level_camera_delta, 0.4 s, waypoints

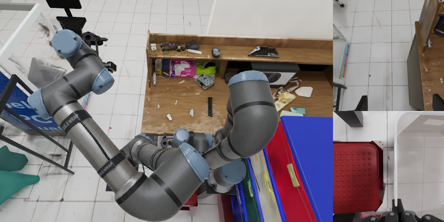R 85 1087 362, 0 100 10, 2 -10 99, 3. L -281 593 570, -2 87 50, 100 3 -1, 87. Camera 1034, 2 86 52, 100 -2 0

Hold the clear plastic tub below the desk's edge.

R500500502500500500497 L502500505499504501500
